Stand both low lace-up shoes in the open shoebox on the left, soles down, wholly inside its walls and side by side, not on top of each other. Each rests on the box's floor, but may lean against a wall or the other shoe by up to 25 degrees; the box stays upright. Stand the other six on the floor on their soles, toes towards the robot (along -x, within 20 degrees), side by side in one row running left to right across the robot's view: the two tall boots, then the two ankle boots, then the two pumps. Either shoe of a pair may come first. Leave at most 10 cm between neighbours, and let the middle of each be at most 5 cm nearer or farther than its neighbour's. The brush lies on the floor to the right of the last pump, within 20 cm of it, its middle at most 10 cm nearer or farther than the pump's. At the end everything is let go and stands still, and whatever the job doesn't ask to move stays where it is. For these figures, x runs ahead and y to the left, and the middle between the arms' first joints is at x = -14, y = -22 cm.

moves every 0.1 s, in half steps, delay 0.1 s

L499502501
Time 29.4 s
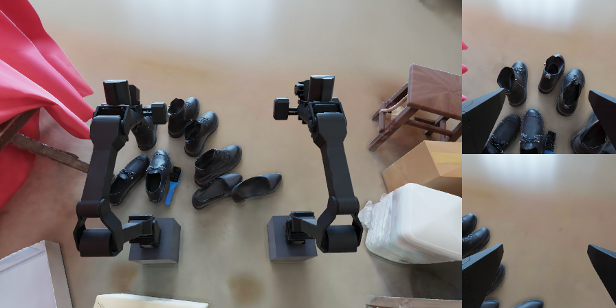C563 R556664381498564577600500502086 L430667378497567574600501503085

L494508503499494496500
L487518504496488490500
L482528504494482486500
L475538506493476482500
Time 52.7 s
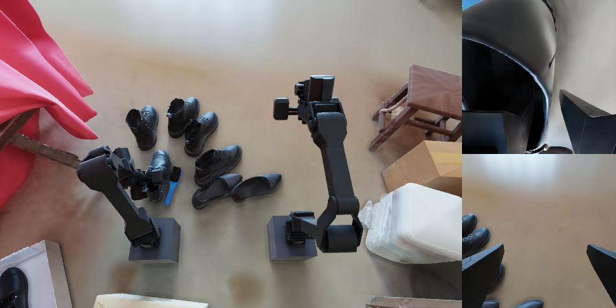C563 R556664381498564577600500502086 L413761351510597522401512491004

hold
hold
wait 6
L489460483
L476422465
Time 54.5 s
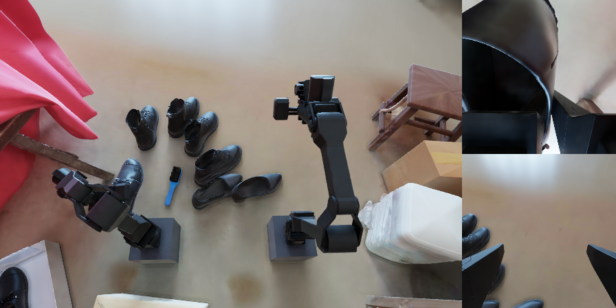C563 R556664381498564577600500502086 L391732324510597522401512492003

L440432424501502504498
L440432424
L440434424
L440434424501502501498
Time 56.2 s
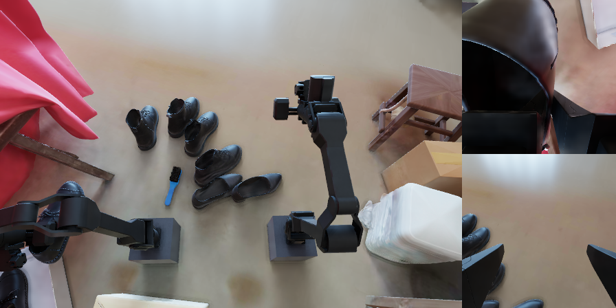C563 R556664381498564577600500502086 L359699287508596525401509495003

L440514453497484500498
L416526426497476500498
L406538402497472500498
L403554382496470501498
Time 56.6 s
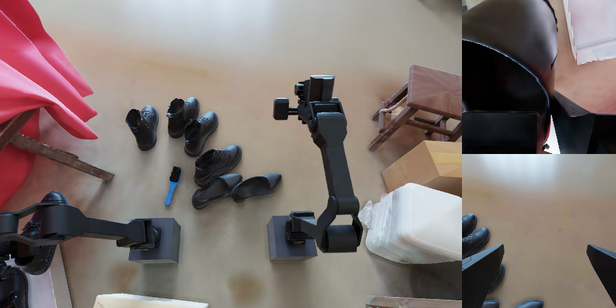C563 R556664381498564577600500502086 L347704277506597525402510483003

L411568371496470501498
L425576368497470500498
L444578375497470500498
L462572390497474500498
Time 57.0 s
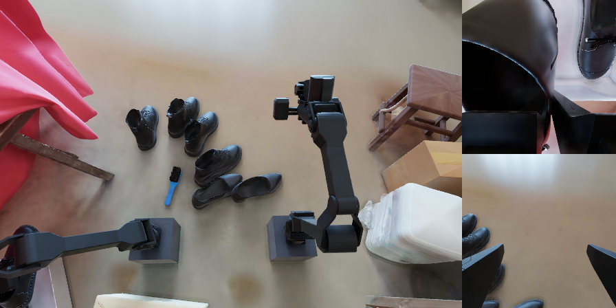C563 R556664381498564577600500502086 L330718251500597524408509463003

L477560415497480500498
L488538449497490500498
L496516479
L499500496
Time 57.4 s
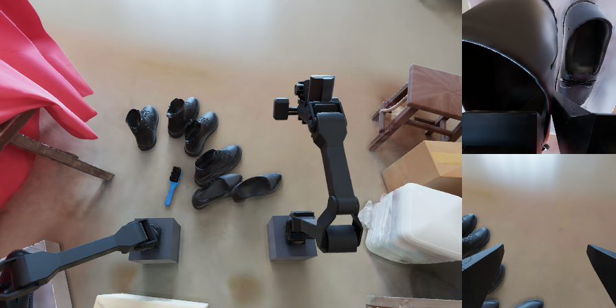C563 R556664381498564577600500502086 L326729237498598522413509452003

hold
hold
hold
L500510497501500499498
L503524500
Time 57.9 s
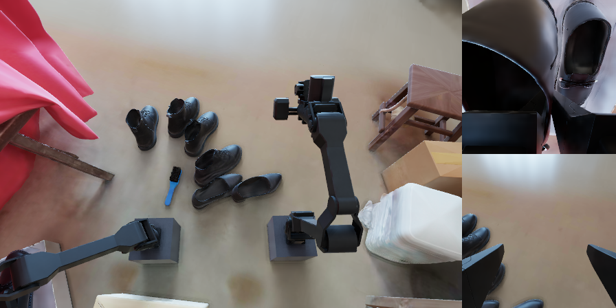C563 R556664381498564577600500502086 L326730237498598522413509452003

L503530500504502499498
L503530503
L499526499
L500530500
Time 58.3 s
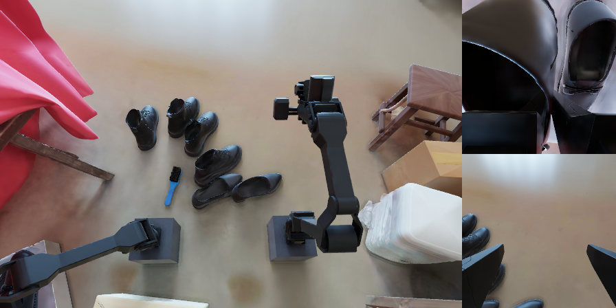C563 R556664381498564577600500502086 L327736237500597525412512453003

L499530499501500499498
L500530500
L499528501
L499530501501502499498
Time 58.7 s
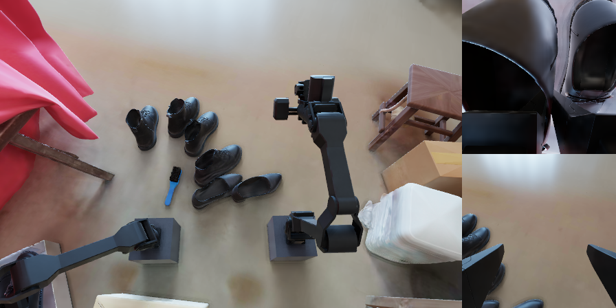C563 R556664381498564577600500502086 L327741237500597525413512453003

L499532499
L499528499500500497498
L500516500
L500514500
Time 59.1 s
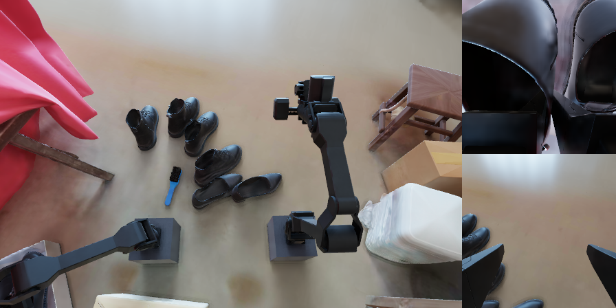C563 R556664381498564577600500502086 L327747237502597525412514454003

L499518499501500499498
L500522500
L499520499
L499518501501500499498
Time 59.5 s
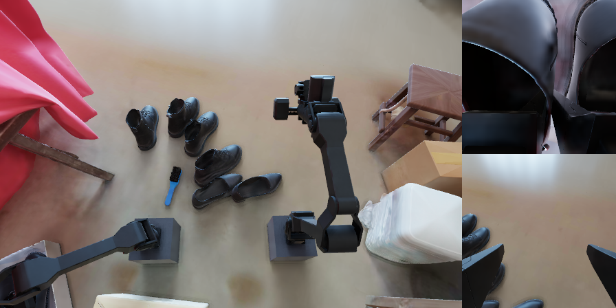C563 R556664381498564577600500502086 L327750238503597526413515454003

L499514501
L499510499
L500510500501500499498
L500510500
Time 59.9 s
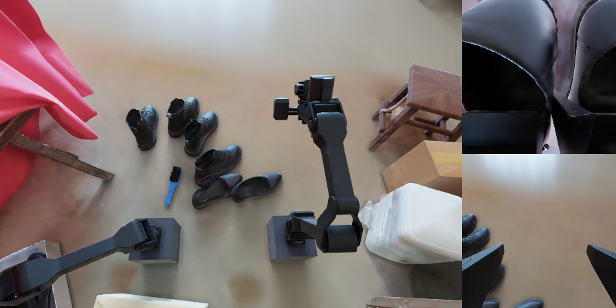C563 R556664381498564577600500502086 L327753237503596526413515454003

L500510500
L500510500
L500510500
L500510500
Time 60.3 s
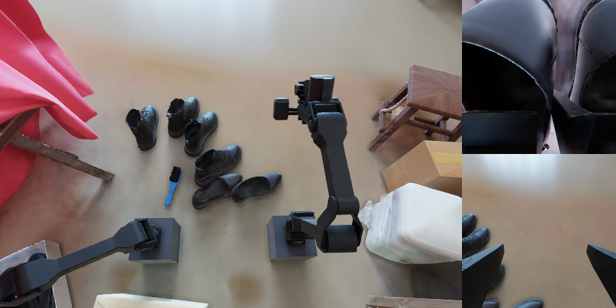C563 R556664381498564577600500502086 L327754237504596527413516454003

L499510499
L500510500
L499508499
L500510500
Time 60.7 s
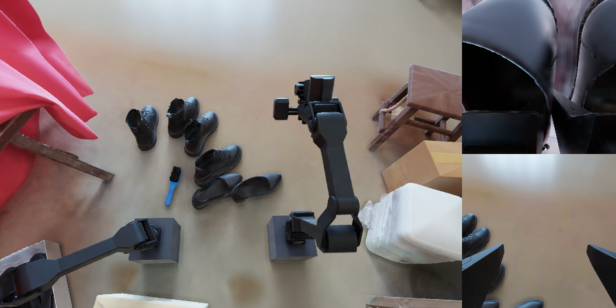C563 R556664381498564577600500502086 L327756237504596527413516454003

L499508499
L500510500
L500508500
L500504500
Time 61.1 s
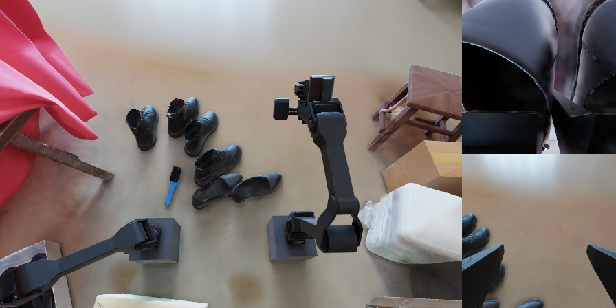C563 R556664381498564577600500502086 L327758237504596527413516454003

hold
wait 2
L500502500501500499518
L500502500500500500518
L499500501500500500516
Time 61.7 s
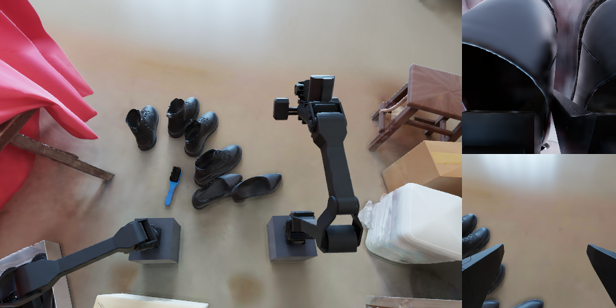C563 R556664381498564577600500502086 L327758238504596527413517454014

hold
hold
hold
hold
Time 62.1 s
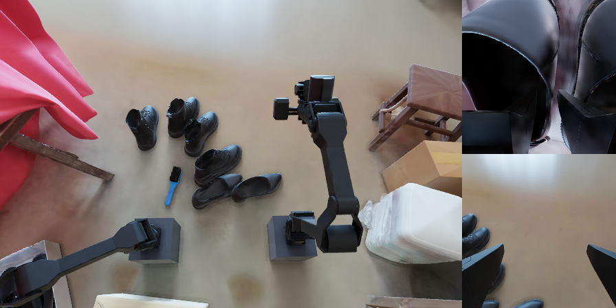C563 R556664381498564577600500502086 L327758238504596527413516454021

hold
L503454500499500501500
L504408501497500503500
L513392524494510509540
L523404548494520511540
L533424572497530514540
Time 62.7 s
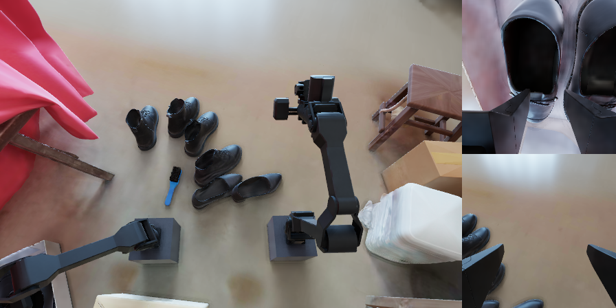C563 R556664381498564577600500502086 L329742240502597525411513457045

L539434583497534514530
L542438589497536517517
L540440587495536517500
L542438589495536517500
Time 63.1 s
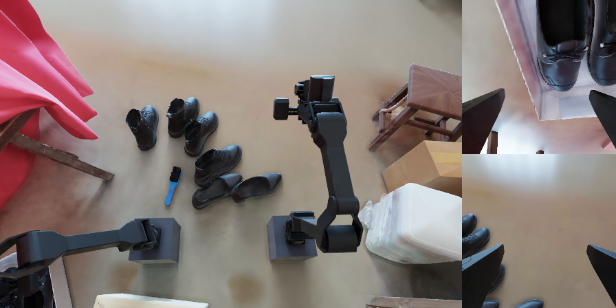C563 R556664381498564577600500502086 L338726259496597523402500482087

L542438589496536516500
L542438589494538514500
L540438587493536516500
L543436587493536516500
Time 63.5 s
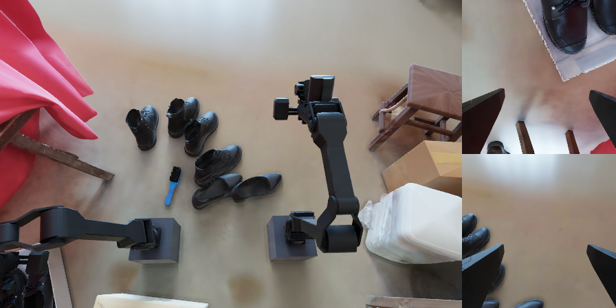C563 R556664381498564577600500502086 L345715274492597522401491505087

L543438587493536516500
L542438586493536516500
L543436587493536516500
L543436587492536514500
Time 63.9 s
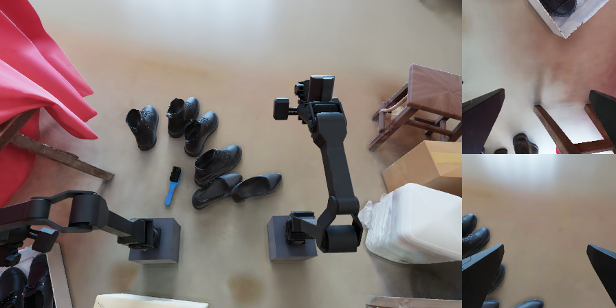C563 R556664381498564577600500502086 L353702291486597520407481530087

L542436586492536514500
L526462551494522509500
L509486514499506504500
hold
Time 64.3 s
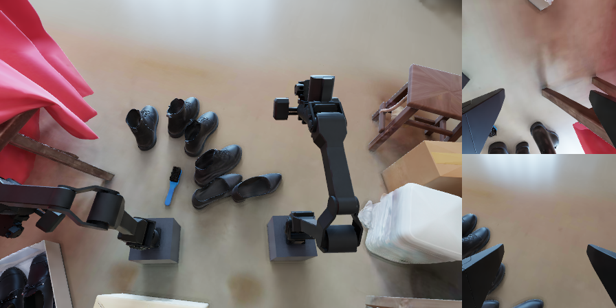C563 R556664381498564577600500502086 L359692304483597519416476548087

hold
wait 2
R497504500499498499500
R490518504494492494500
R479538507491482489500
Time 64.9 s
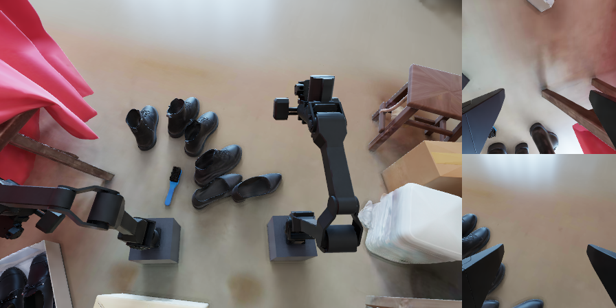C563 R556664382498565576600500503086 L359692304483597519416475548087

R468558507487472482500
R458572506483464478500
R449586503480456475500
R442600496478450471500
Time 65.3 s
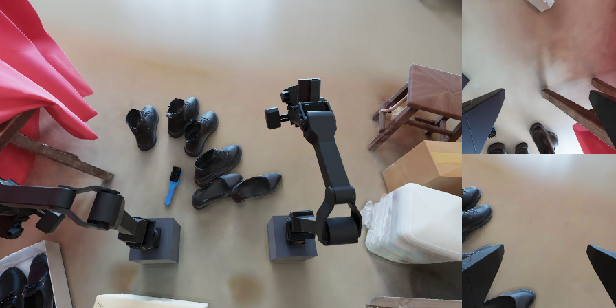C563 R549676383492573568596488524086 L359692304482597519416475548087

R438610486477444469500
R435616478477438469500
R435620467477432469500
R436622454476428471500
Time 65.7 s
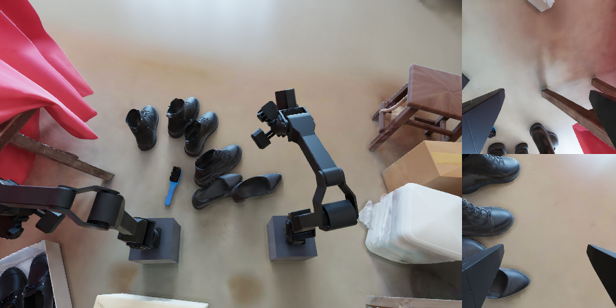C563 R536699379484585550575477562086 L359692304482597519416475548087

R441618443477426472500
R448614433479426473500
R455608425479426476500
R462600421479428482500
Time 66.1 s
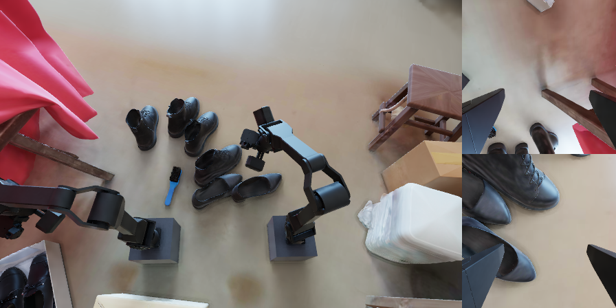C563 R524722367481595526529480594086 L359692304482597519416475548087

R472590420480432483500
R481578422483436486500
R488566427483444489500
R492554436486452492500
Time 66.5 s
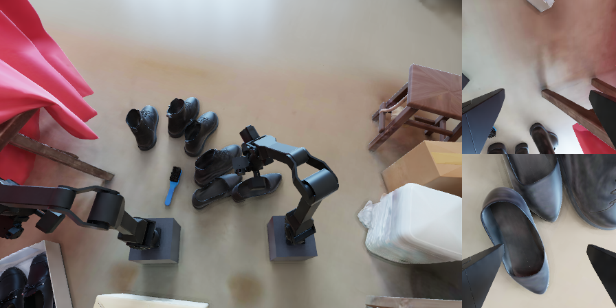C563 R519739351484599504482493598086 L359692304482597519416475548087

R497542446489460494500
R500530460491472497500
R500516477496484499500
R501506490499494499500
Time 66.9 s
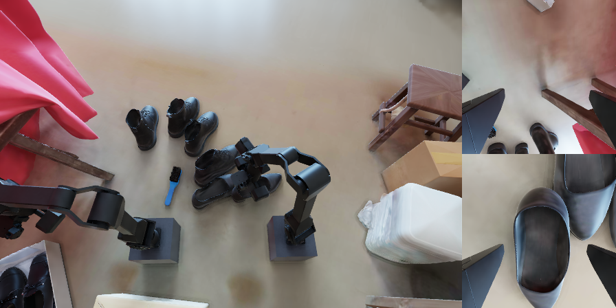C563 R518747341488599493458502591086 L359692304482597519416475548087

hold
hold
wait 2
R497512500
R496524499
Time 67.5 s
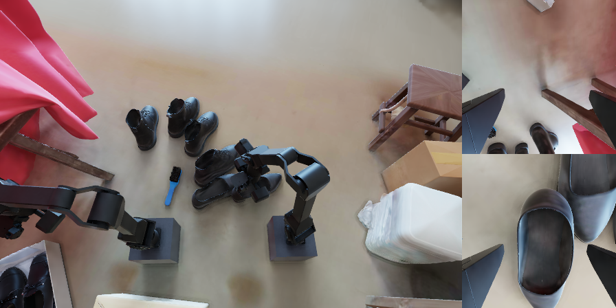C563 R518748341488599493457502590086 L359692304482597519416475548087

R496528499
R496522499
R497520497
R499518499
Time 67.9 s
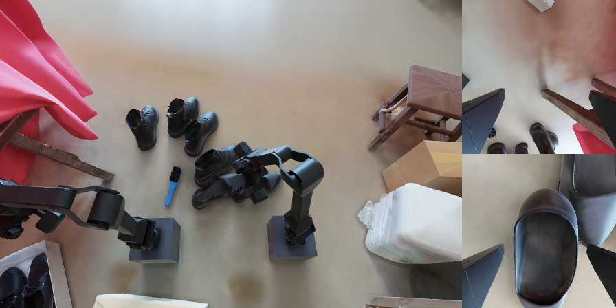C563 R517753340488599493457502590086 L359692304482597519416475548087

R499518499
R499516499
R499514499
R499514499
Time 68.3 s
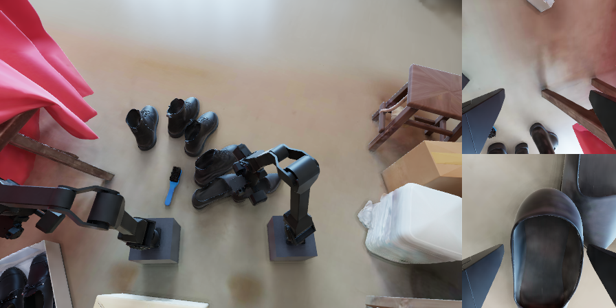C563 R517756340488599493457502590086 L359692304482597519416475548087

R497510500
R499510499
R499510501
R500510500
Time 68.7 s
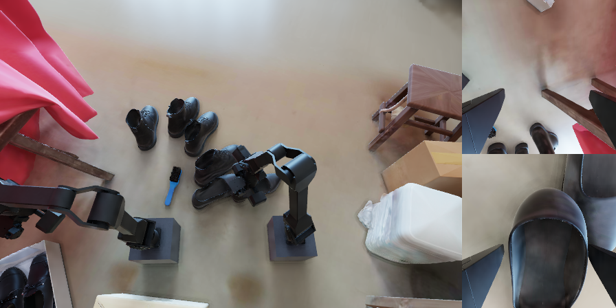C563 R517758340489599493457502590086 L359692304482597519416475548087

R500508500
R499508499
R499510499
R500510500
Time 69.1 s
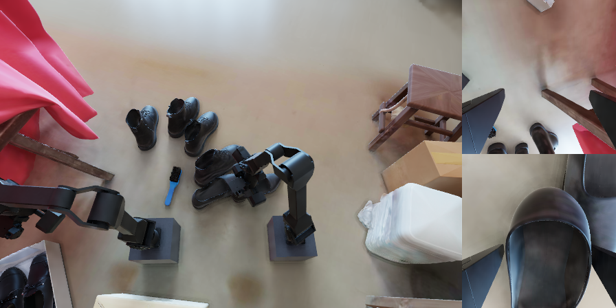C563 R516760340489599493457502590086 L359692304482597519416475548087

R500510500
R499510499
R499510499
R497508500
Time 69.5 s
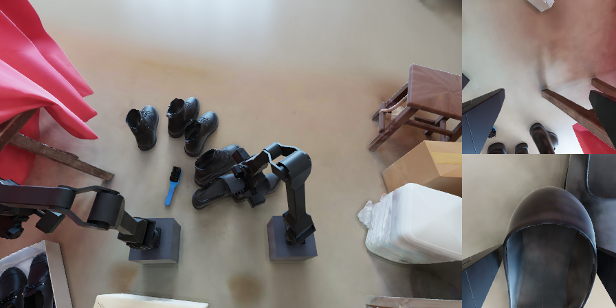C563 R516762340488599493457502590086 L359692304482597519416475548087

R500504500500500500460
R501502501500500500460
R500500500500500500460
R500500500500500500460
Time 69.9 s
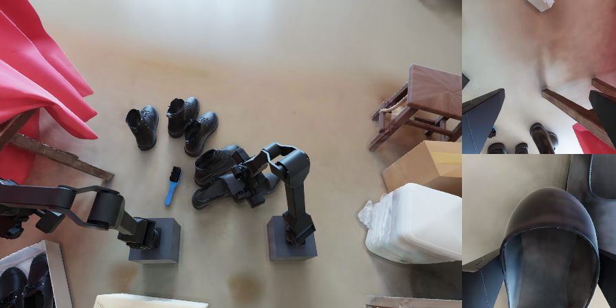C563 R516762340489599493457502590069 L359692304482597519416475548087

R500500500500500500460
R500500500500500500460
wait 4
R503476500
R504454501500502500490
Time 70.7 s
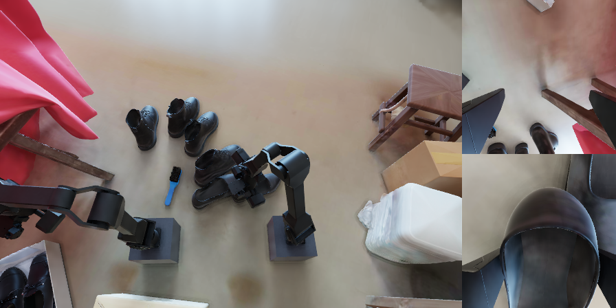C563 R516762340488599493457501590069 L359692304482597519416475548087

R508442500501508499490
R511442497503514497490
R508464500501510499490
R503488500
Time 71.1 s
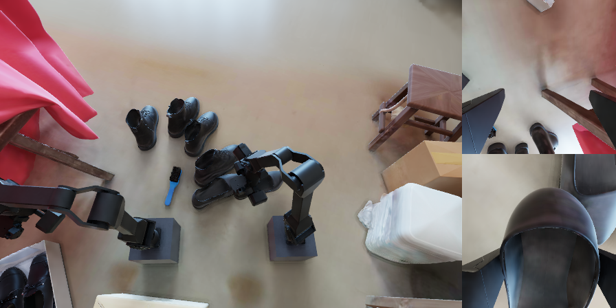C563 R518751339490599494463502593069 L359692304482597519416475548087

hold
hold
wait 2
R504500507501506499490
R516502521501522499490
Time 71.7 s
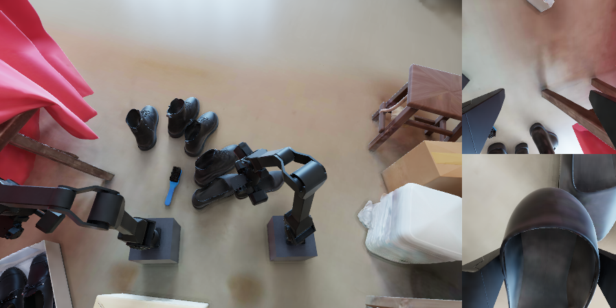C563 R518751340489599494463502593069 L359692304482597519416475548087

R533504544500542500490
R552506562500562500490
R571506573500580500490
R593508577501592499490
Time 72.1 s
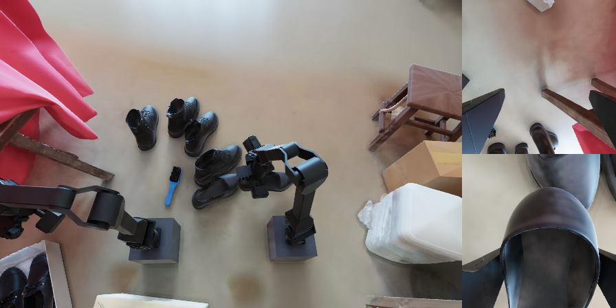C563 R526752349488599498495502600069 L359692304482597519416475548087

R611510578501602499490
R627512571500606500490
R639512558500608500490
R642512544501604501490
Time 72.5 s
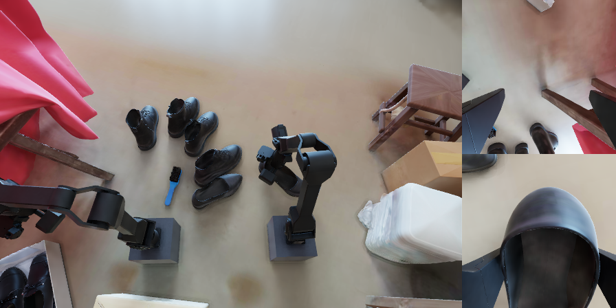C563 R549754363490599506562502578069 L359692304482597519416475548087

R637512528501596501490
R627512513501588501490
R609510503501574501490
R582508496501554501490
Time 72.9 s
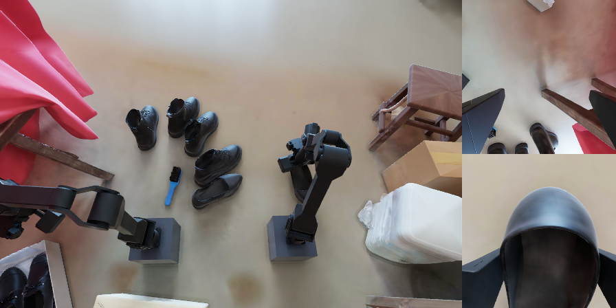C563 R576757368496599511597501524069 L359692304482597519416475548087

R549504498501532501490
R518502498500512500490
hold
hold
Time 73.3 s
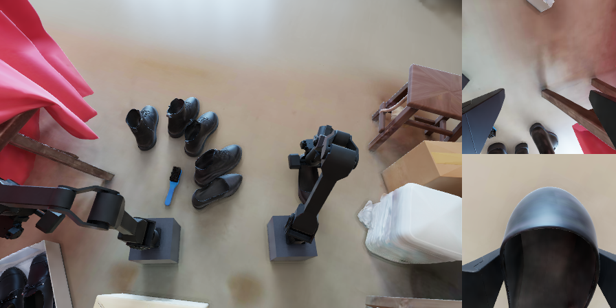C563 R585757368498599512600501504069 L359692304482597519416475548087

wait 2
R500514500
R499526499
R499528499499500499490
R499518499
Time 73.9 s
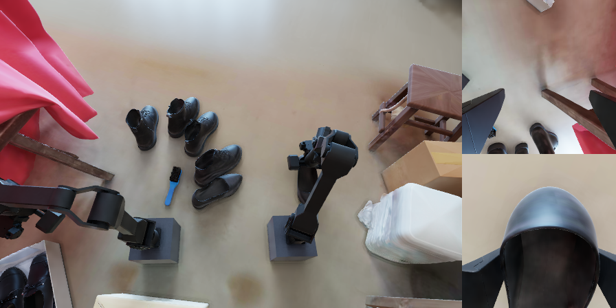C563 R585761367498599512600501504069 L359692304482597519416475548087

R500510500
R500506500500500500518
R501502499500500500518
R501502499500500500517
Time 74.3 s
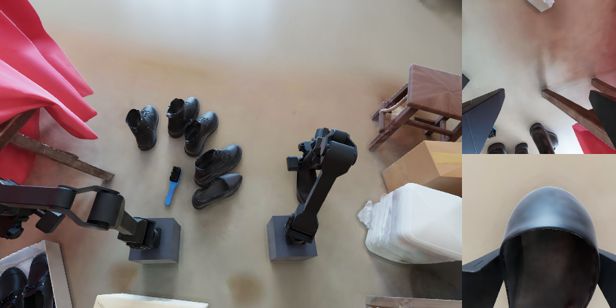C563 R585763367499599512600500504086 L359692304482597519416475548087

hold
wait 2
R499462499
R499422499
R483408500496498496460
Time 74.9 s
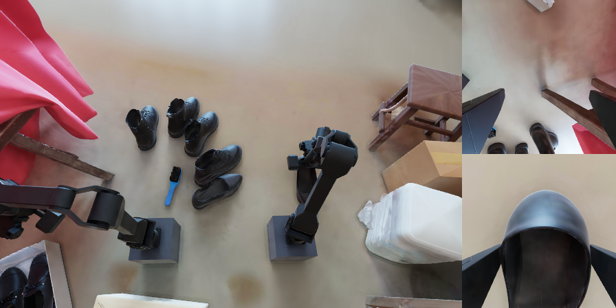C563 R585755367499599512600501504085 L359692304482597519416475548087

R466414498491498492460
R443428503487496485469
R431440502483496480490
R453468502489496486508
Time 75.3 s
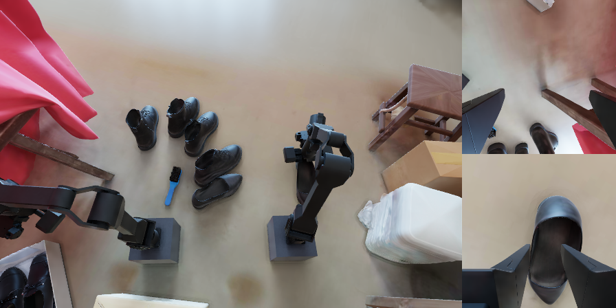C563 R577742368506600505600494507037 L359692304482597519416475548087

R487488502496500496500
hold
hold
hold
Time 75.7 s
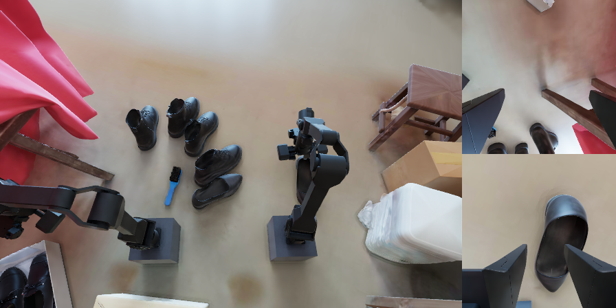C563 R573739368510599501599490508038 L359692304482597519416475548087

hold
R493500501500496500500
R476502504500486500500
R451504510497470500500
R427506512494456500500
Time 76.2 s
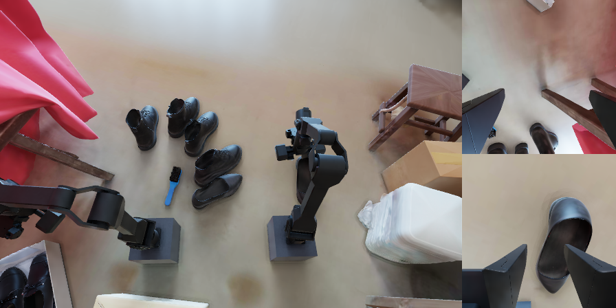C563 R569739369510599502598490517038 L359692304482597519416475548087

R403508511494444500500
R383510505494434500500
R370510496494426500500
R358512484492418500500
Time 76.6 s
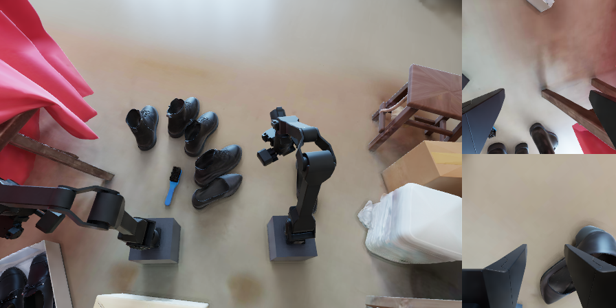C563 R550741371509600502584491553038 L359692304482597519416475548087

R353512468490414499500
R351514452490412499500
R355514436491412497500
R364514428493412499500
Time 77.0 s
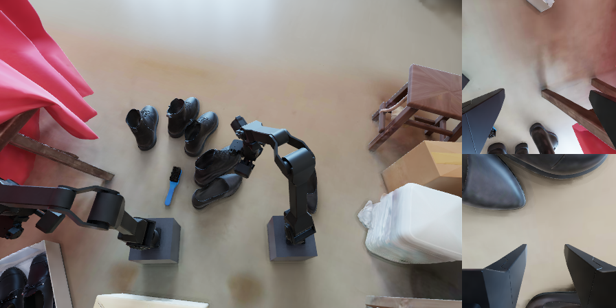C563 R516744362509600501532496595038 L359692304482597519416475548087

R375514416493416499500
R390512412493422496500
R407510412494430497500
R424510417496438499500
